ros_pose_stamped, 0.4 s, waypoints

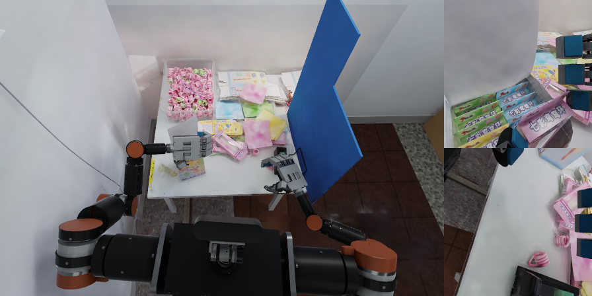R 422 -200 165, 5 37 -93, -99 14 0, 85, tips -100 -51 144, -129 -154 145, -99 -168 142, -74 -188 139. L 521 182 250, 69 25 -68, 51 -83 22, 55, tips -101 57 140, -113 138 143, -78 139 137, -47 148 130. Camera -85 13 1311, 50 2 -86, 6 -100 2
right_pose: {position: {x: 0.4220, y: -0.1998, z: 0.1652}, orientation: {x: -0.644, y: 0.740, z: 0.125, w: 0.145}}
right_gripper: {position: 0.0853}
right_thumb: {thumb_x: -0.0997, thumb_y: -0.0509, thumb_z: 0.1440}
right_index: {index_x: -0.1290, index_y: -0.1541, index_z: 0.1447}
right_middle: {middle_x: -0.0992, middle_y: -0.1678, middle_z: 0.1422}
right_ring: {ring_x: -0.0740, ring_y: -0.1884, ring_z: 0.1393}
left_pose: {position: {x: 0.5207, y: 0.1817, z: 0.2496}, orientation: {x: -0.867, y: -0.292, z: -0.403, w: 0.007}}
left_gripper: {position: 0.0553}
left_thumb: {thumb_x: -0.1005, thumb_y: 0.0566, thumb_z: 0.1404}
left_index: {index_x: -0.1134, index_y: 0.1379, index_z: 0.1427}
left_middle: {middle_x: -0.0775, middle_y: 0.1394, middle_z: 0.1370}
left_ring: {ring_x: -0.0468, ring_y: 0.1478, ring_z: 0.1302}

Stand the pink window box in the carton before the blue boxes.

right_pose: {position: {x: 0.4220, y: -0.1998, z: 0.1654}, orientation: {x: -0.644, y: 0.740, z: 0.126, w: 0.146}}
right_gripper: {position: 0.0878}
right_thumb: {thumb_x: -0.0996, thumb_y: -0.0513, thumb_z: 0.1438}
right_index: {index_x: -0.1288, index_y: -0.1537, index_z: 0.1447}
right_middle: {middle_x: -0.0988, middle_y: -0.1672, middle_z: 0.1422}
right_ring: {ring_x: -0.0736, ring_y: -0.1878, ring_z: 0.1394}
left_pose: {position: {x: 0.5208, y: 0.1817, z: 0.2429}, orientation: {x: -0.868, y: -0.292, z: -0.402, w: 0.007}}
left_gripper: {position: 0.0546}
left_thumb: {thumb_x: -0.1003, thumb_y: 0.0563, thumb_z: 0.1406}
left_index: {index_x: -0.1137, index_y: 0.1384, index_z: 0.1428}
left_middle: {middle_x: -0.0778, middle_y: 0.1400, middle_z: 0.1373}
left_ring: {ring_x: -0.0465, ring_y: 0.1474, ring_z: 0.1300}
